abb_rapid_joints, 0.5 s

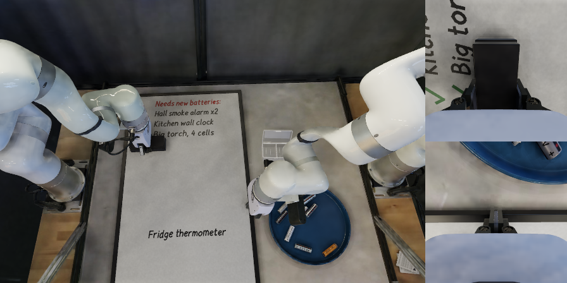R joints 25 18 -12 46 0 20 195, -105 -68 26, 0 15 -99, -100 1 0, 0. L joints -5 -10 33 16 10 23 -159, 129 275 32, 0 0 -100, -100 0 0, 44. Camera -329 55 979, 43 -1 -90, -4 -100 -1
T_ROB_R: MoveAbsJ [25.2,18.0,-11.7,46.4,0.3,19.7,195.2], vmax, fine, tool0;
T_ROB_R: g_MoveTo 0.0;
T_ROB_L: MoveAbsJ [-4.7,-9.7,32.7,15.7,10.0,22.5,-159.5], vmax, fine, tool0;
T_ROB_L: g_MoveTo 43.5;

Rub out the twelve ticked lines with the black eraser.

T_ROB_L: MoveAbsJ [-11.2,3.6,30.3,29.7,-6.8,24.5,-152.6], vmax, fine, tool0;
T_ROB_L: g_MoveTo 40.3;
